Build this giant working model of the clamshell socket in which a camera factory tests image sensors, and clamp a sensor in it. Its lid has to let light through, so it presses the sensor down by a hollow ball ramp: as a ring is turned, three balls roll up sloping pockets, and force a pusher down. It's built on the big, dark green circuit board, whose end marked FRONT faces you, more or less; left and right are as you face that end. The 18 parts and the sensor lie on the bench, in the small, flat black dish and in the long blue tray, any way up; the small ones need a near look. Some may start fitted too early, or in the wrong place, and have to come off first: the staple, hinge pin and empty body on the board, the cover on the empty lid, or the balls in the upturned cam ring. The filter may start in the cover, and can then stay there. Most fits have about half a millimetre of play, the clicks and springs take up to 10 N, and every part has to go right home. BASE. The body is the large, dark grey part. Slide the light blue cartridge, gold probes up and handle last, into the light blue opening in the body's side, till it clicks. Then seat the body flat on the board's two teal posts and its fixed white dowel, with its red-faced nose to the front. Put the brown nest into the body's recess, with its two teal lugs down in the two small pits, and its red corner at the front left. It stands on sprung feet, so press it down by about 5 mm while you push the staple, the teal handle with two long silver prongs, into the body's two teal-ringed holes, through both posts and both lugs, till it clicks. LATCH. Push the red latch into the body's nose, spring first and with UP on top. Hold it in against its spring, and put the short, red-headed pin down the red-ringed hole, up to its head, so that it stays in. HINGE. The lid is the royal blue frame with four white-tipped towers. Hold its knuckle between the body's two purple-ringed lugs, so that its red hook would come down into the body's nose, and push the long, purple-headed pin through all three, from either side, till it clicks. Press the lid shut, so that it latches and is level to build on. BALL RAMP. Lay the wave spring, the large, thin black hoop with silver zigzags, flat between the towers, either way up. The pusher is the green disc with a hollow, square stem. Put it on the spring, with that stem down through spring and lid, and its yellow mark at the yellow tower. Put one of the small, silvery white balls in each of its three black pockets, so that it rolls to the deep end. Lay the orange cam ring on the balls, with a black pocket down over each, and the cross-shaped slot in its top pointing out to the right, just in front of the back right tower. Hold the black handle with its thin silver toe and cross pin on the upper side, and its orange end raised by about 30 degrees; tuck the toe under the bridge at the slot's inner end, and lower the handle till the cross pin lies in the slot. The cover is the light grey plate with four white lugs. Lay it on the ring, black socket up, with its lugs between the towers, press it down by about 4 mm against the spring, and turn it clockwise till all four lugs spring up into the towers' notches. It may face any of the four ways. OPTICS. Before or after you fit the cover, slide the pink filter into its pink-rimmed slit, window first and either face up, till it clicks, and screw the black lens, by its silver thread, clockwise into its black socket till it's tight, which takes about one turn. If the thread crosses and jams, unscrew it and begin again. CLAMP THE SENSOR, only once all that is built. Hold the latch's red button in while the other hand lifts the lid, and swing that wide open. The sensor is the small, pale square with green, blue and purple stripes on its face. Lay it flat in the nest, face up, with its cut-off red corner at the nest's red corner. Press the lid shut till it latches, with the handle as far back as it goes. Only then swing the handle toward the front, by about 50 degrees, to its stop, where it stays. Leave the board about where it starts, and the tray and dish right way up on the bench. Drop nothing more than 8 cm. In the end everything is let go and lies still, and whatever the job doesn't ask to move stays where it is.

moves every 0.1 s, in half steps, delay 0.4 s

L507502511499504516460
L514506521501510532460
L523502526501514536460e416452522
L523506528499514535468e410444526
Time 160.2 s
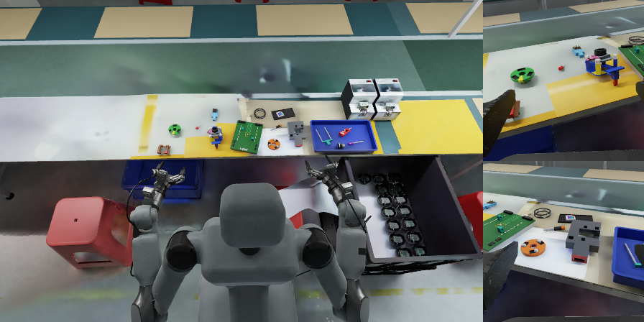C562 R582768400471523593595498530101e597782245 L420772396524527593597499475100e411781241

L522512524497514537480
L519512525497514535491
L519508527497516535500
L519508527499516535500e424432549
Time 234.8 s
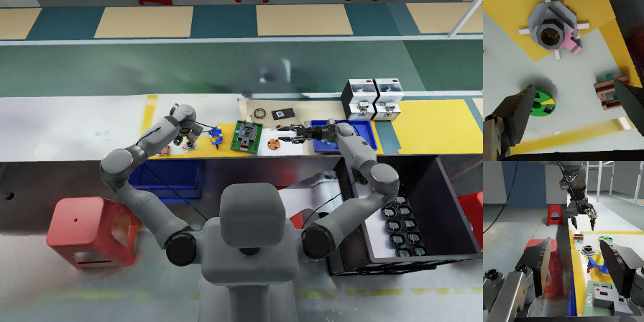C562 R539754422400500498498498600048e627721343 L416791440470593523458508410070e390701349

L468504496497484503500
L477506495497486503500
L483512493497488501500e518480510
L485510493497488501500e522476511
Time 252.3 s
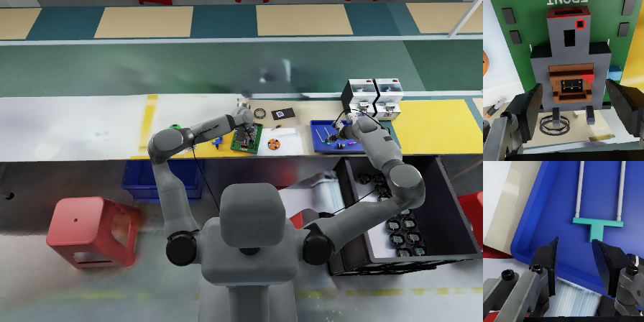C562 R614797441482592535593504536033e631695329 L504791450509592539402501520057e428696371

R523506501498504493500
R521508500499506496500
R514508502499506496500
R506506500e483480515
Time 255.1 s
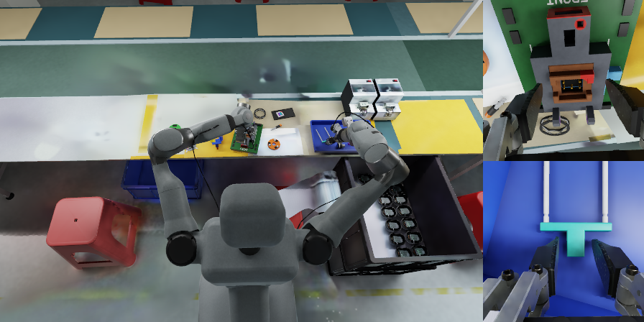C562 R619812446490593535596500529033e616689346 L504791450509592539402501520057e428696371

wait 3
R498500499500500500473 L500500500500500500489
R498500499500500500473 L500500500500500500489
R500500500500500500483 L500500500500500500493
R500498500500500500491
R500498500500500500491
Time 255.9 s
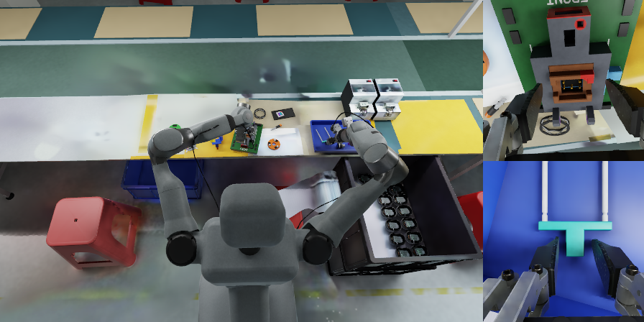C562 R619812446490593535596500528023e616689347 L504791450509592539402501520054e428696371

R500498500500500500491
hold
hold
hold
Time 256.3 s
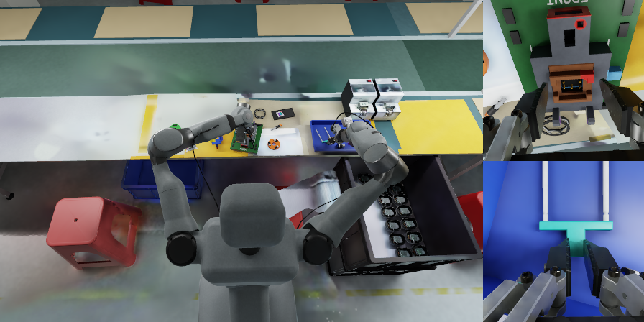C562 R619812446490593535596500528015e616688346 L504791450509592539402501520047e428696371

R499470497498498499490 L501502503497510501500
R497442497498496499490 L502502507497522503500
R499432504 L500500513497520501500
R480442496499482497490 L502502513497524501500
R461446490497468497490e465456506 L502504513497530501500
R473466498498480499490e465466512 L499502510497516501500e538442491
R475476499499482497490 L486496517500516506500e554432488
R458478495499476497490 L495496517501526504500
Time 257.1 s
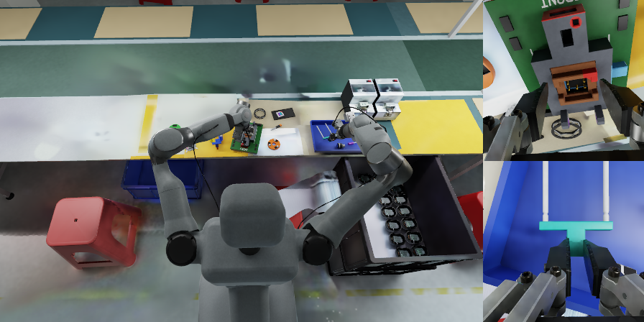C562 R616800445488594533594500535015e614682344 L505792451513593535407499537047e430694371

R456474501500478500490 L484498518503518505500
R449482503500480500490 L486498519501516504500
R442486503498476499490e467486519 L498500514499524502500
R434484504497476501490e464488520 L495496517501522503500
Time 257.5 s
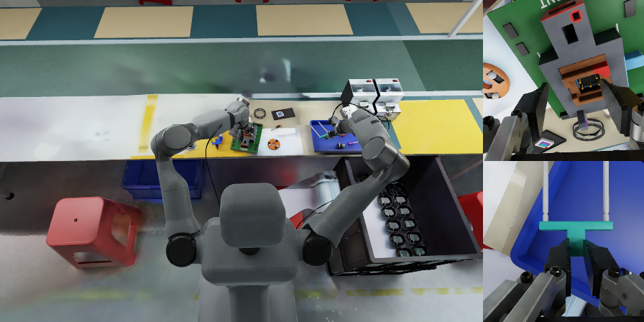C562 R608794444483594529586500551015e609677346 L507793451520594529415501553047e436687369

R443494507501478498490 L495496515502520501500
R437500506500478500490 L500502513500522500500
R425500504499476502490 L501504511500522500500
R428504509499476502490 L500502513503520499500
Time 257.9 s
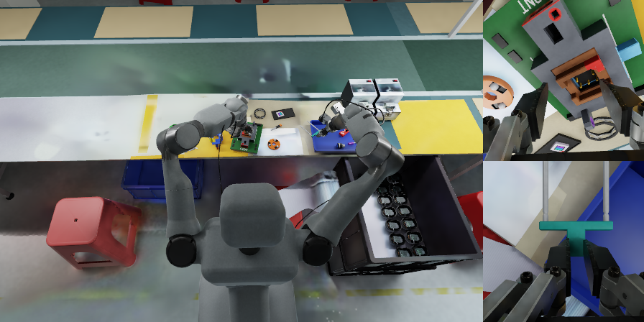C562 R596790445478594525576501565016e603674349 L506793454523594526425500566047e442684369

R430508509499476502490 L503502511501522498500
R430510509502476501490 L501502511501522498500e522506505
R432516510502476501490e485520522 L500502515503522499500e520506504
R431522508501476503490e485526527 L496502513504524501500
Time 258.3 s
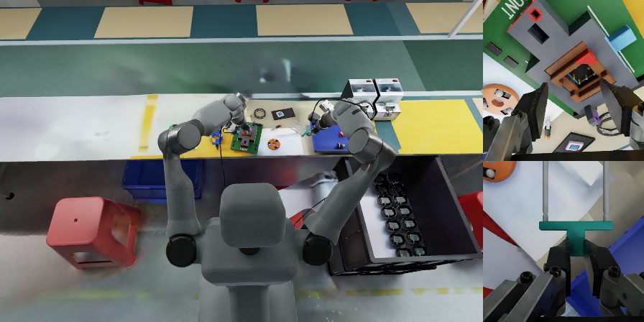C562 R584789446474594521566501575016e599674352 L506794455527594522435500576047e443685370

R430522509501476504490 L500502515503522499500
R434528509501476503490 L501504511503522499500
R438534512503476503490 L500502513503524499500
R445536508501478503490 L501502511503522499500
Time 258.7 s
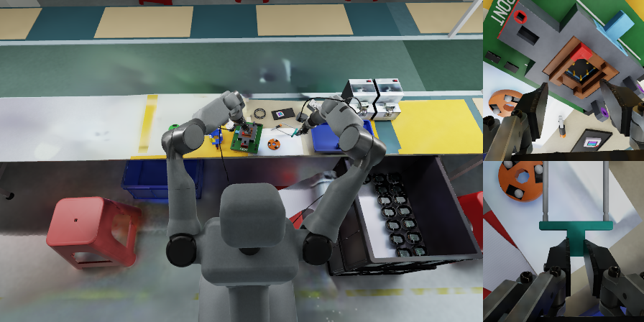C562 R568792448469594517550501587016e593677358 L507794456532593517452500588047e446687371

R458536506501480503490 L499502510503510499500e487524508
R471532506501482503490 L498500506e479518506
R480528504501488503490 L506496502
R482522505502490501490 L506496502
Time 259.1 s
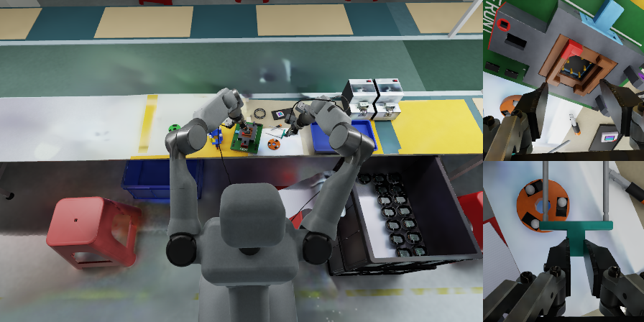C562 R555798449465593512534501594016e588683364 L507795458536592513467500595047e447690372

R484518503502490501490
R486514504501492503490e502520507
R492514504e505518506 Le487512502
R491508503 Le484512503
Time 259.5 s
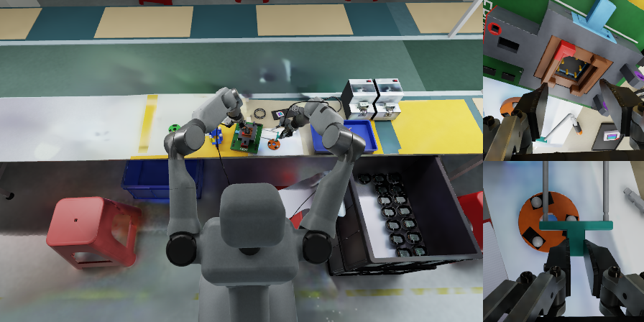C562 R550803450462592509525500597016e586688367 L507795458536592513468500595047e445693373

R489502503 L504498499
R484500503
R486500504
R495502503
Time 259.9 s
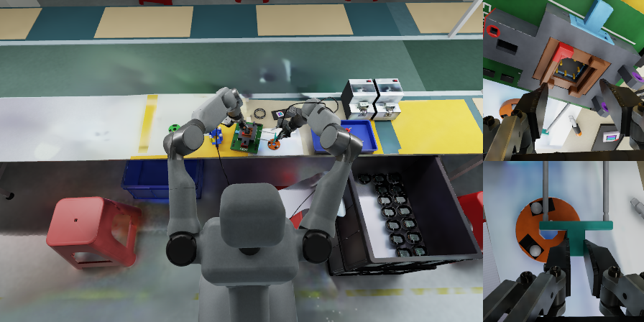C562 R548806451461592508520500598016e585691369 L507795458537592513468500595047e444694373

hold
hold
hold
hold
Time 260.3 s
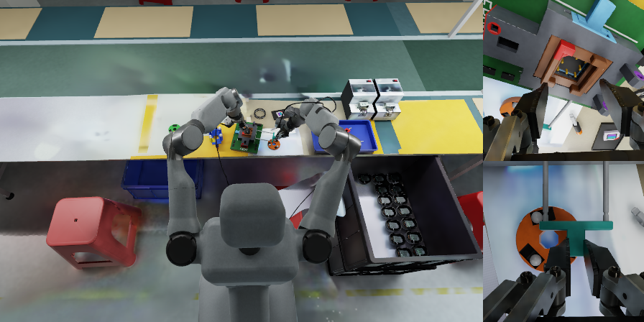C562 R545806451461592508520500598016e584691369 L507795458536592513468500595047e444694373

hold
L501510498
L501518498
L501514496
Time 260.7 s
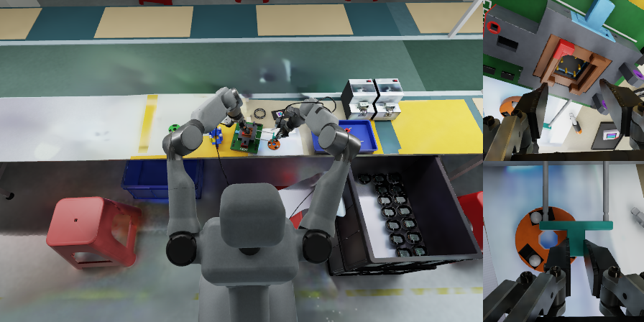C562 R545806451461592508520500598016e584691369 L507795459536592513468499595047e443695373

L501512496
L501512498
L501516498e489516503
L501516496e486518504
L503516497
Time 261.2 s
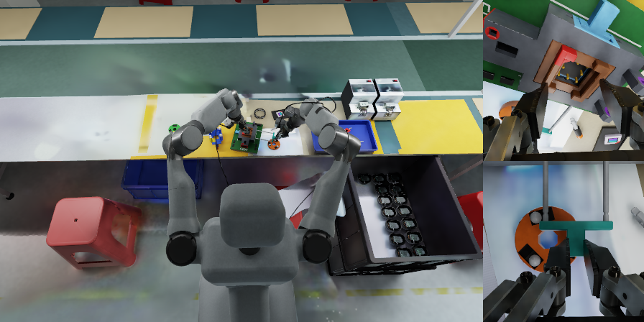C562 R545806451461592508520500598016e584691369 L507797458536592513468500595047e443696374

L501516496
L501512496
L501510496
L501508496
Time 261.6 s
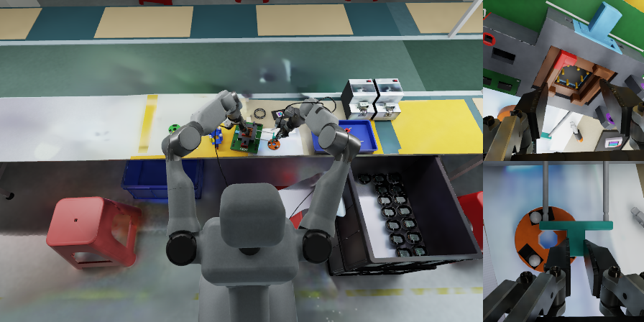C562 R545806451461592508520500598016e584691369 L507800458536592513468499595047e441698374

L501508496
L501508496
L501508496
L501508496
L501508496
R501500496501498498490 L501508496
R505500491 L501508496
R498500493 L501508496
R493500496499498497490 L501508496
R494500498 L501508496
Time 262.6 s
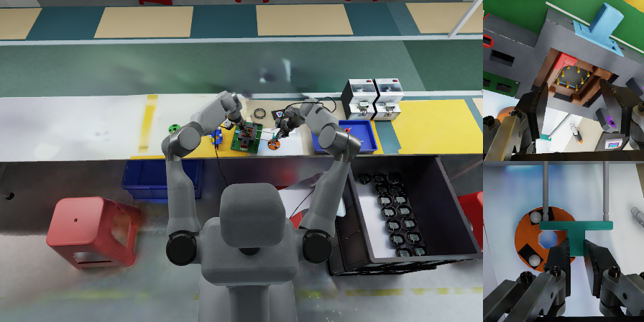C562 R545806451461592509520499598016e584691369 L507800458537592513468499595047e441699374

L501508496
L501508496
L501508496
L501508496
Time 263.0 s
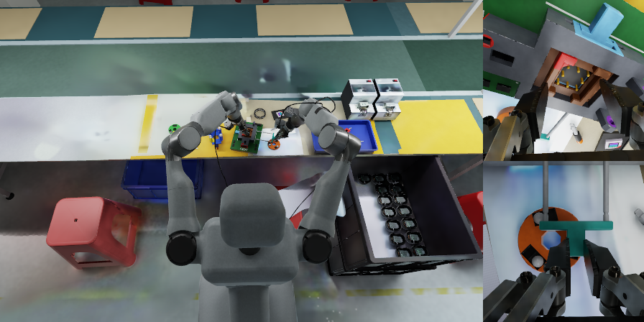C562 R545806450462592508519499598016e584690369 L507800458537592513468499595047e441699374

L501508496
L501508496
L501508496
R496500499 L501508496
R494500498 L501508496
R492500500 L501508496
R491500501 L501508496
R491498501 L501508496
R489498501 L501508496
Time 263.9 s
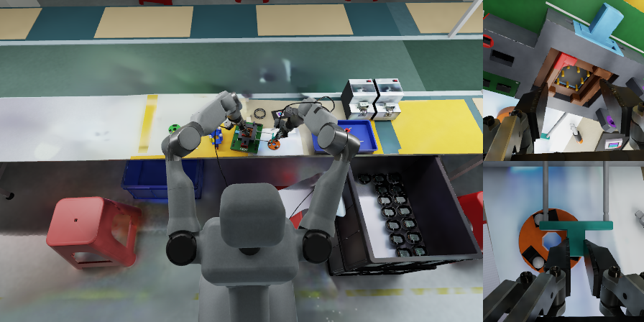C562 R544806450462592508519500598016e583690369 L507800458537592513468499595047e441699374

R484498503 L501508496
R480498504 L501508496
R478496504 L501508496
R474496504e504504501 L501508496
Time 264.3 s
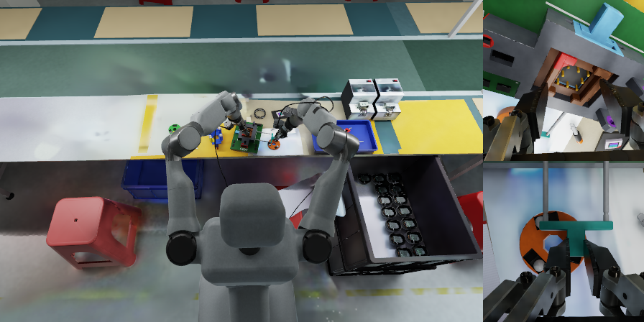C562 R544807450463592508519500598016e582690370 L507800458537592513468499595047e441699374

R467494506e504506501 L501508496
R465494506 L501508496
R500500500500500500490 L501508496
R500500500 L501508496
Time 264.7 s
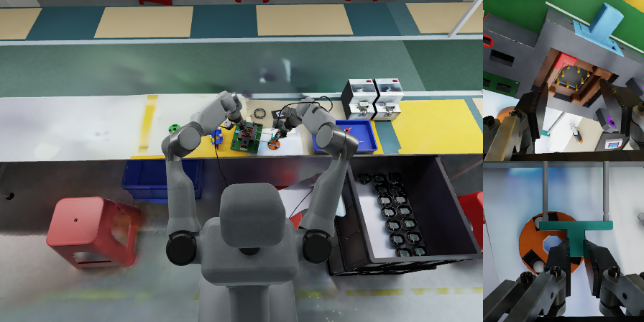C562 R543807450465593507519500598016e582691370 L507800458537592513468499595047e441699374

R496498501 L501508496
R496498501 L501508496
R500498500 L501508496
R503498499 L501508496
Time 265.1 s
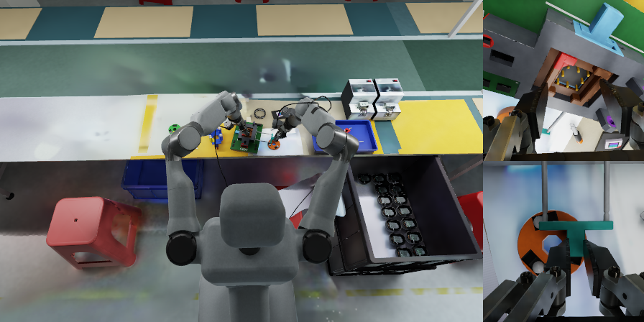C562 R543808450465593507520500598016e582691370 L507800458537592513468499595047e441699374

R504492499501500498490 L501508496
R504486501500500494490 L501508496
R502486501 L501508496
R497492501 L501508496
R500500500 L501508496
R497500501 L501508496
R496500501 L501508496
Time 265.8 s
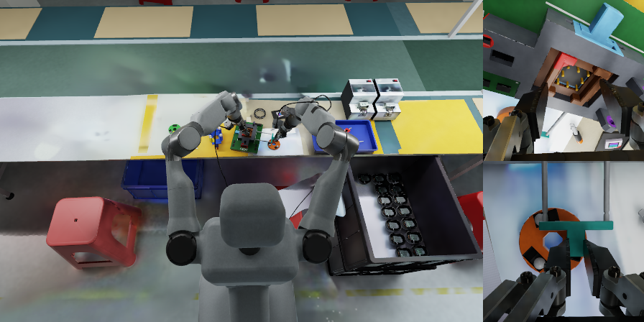C562 R544806450467594507519500598016e582690370 L507800458537592513468499595047e441699374

R495500503 L501508496
R493500502e508508500 L501508496
R493500502e508508500 L501508496
R491498501 L501508496
R489498503 L501508496
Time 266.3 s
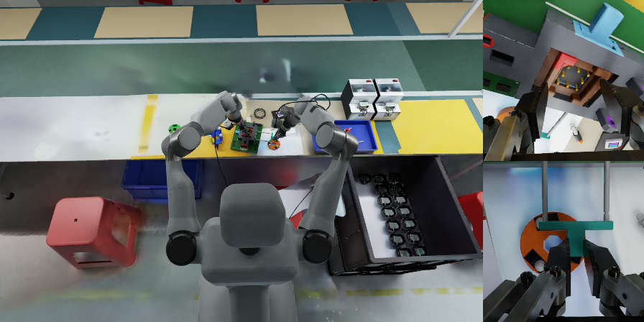C562 R543806450468594507519500598016e581690370 L507800458537592513468499595047e441699374

R484500503 L501508496
R482500503 L501508496
R482498503 L501508496
R480498504 L501508496
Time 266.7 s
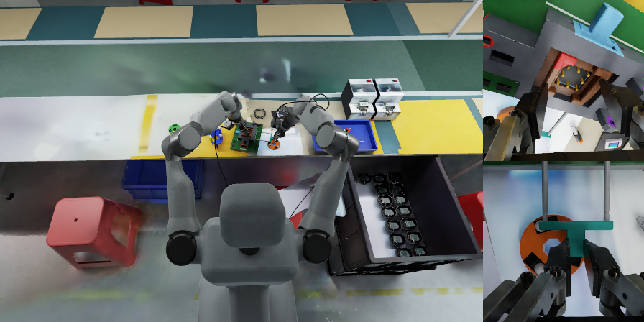C562 R542806451468594507519500598016e582690370 L507800458537592513468499595047e441699374

R482498503 L501508496
R484500503e506510502 L501508496
R482500505e506512502 L501508496
R482498503 L501508496
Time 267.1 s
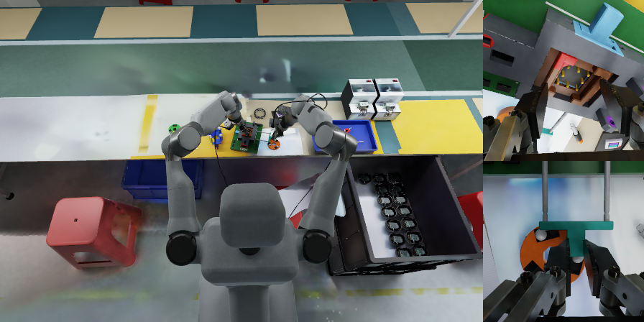C562 R540806451468595507519500598015e581691370 L507800458537592513468499595047e441699374

R484498503 L501508496
R482498505 L501508496
R484498503 L501508496
R484498503 L501508496
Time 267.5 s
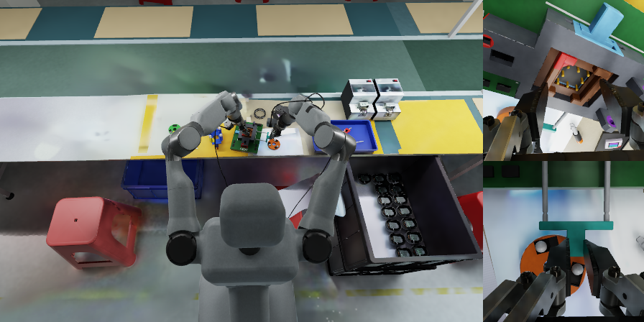C562 R537806452468594507520500598016e581692371 L507800458537592513468499595047e441699374

R482498505 L501508496
R482498505 L501508496
R484498503e506510502 L501508496
R484500503e506512502 L501508496
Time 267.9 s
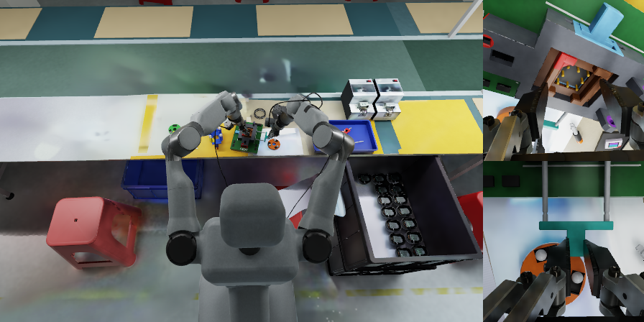C562 R535806452468595507519500598016e580693371 L507800458537592513468499595047e441699374

R482500503 L501508496
R484498503 L501508496
R482498505 L501508496
R484498503 L501508496
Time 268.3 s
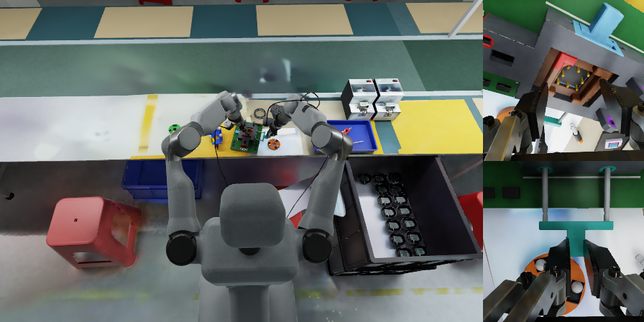C562 R532806453468595507519500598016e579694372 L507800458537592513468499595047e441699374

R484498503 L501508496
R482498505 L501508496
R482498505e503512503 L501508496
R484498503e506514502 L501508496
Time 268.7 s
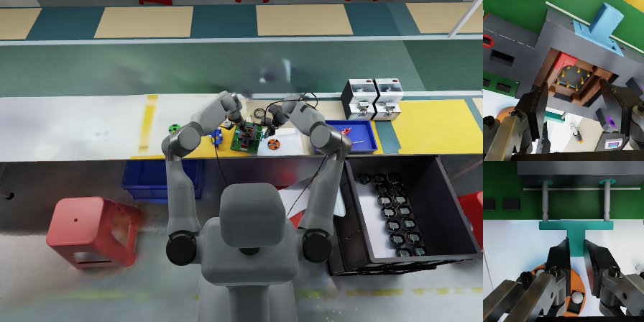C562 R530806453468595507519500598016e578695372 L507800458537592513468499595047e441699374

R482500503 L501508496
R484500503 L501508496
R484498503 L501508496
R484498503 L501510496
